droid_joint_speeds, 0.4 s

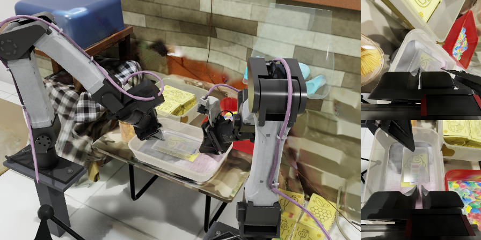R joints 26 95 38 7 -50 -47, 255 -58 33, 4 87 -50, 100 0 7, 13. L joints -58 84 35 -7 -36 -86, 235 70 40, 74 -8 -67, 40 -74 53, 0. Camera -569 -419 721, 74 39 -55, 48 -88 1

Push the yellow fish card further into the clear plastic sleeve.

[0.04, 0.06, -0.02, 0.22, -0.02, 0.14, 0.86, 0.00, 0.00, 0.00, 0.00, 0.00, 0.00, 1.00]
